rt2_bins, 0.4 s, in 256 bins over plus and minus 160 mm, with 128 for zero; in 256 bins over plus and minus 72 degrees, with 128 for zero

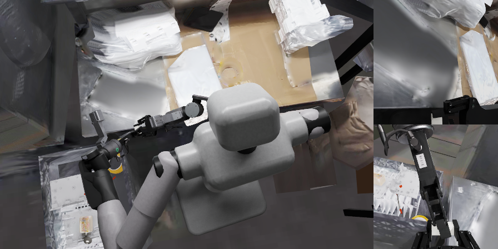R 233 303 65, 5 92 -38, 99 2 17, 34. L 230 314 70, 42 -56 -71, -8 -81 59, 39. Camera -113 200 1357, 23 -7 -97, -30 -95 0

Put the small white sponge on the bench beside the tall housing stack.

0 128 128 127 128 128 128 255 120 139 140 128 128 128 108
